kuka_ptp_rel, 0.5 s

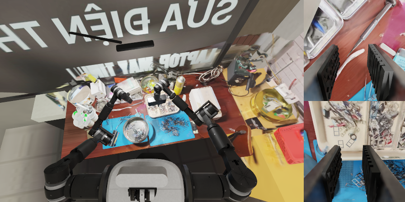R joints -27 95 38 -56 44 103 34, 557 -59 144, 1 1 -100, 21 -98 -1, 21. L joints -125 -97 124 -82 -17 103 -6, 625 197 109, 14 -17 -98, -55 -84 6, 29. Camera 72 -38 1249, 43 2 -90, 0 -100 -2

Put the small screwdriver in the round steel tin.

L: PTP_REL {A1 -7.72, A2 4.05, A3 20.33, A4 16.86, A5 -18.64, A6 -18.15, A7 20.66}
L: GRIP(28.2)
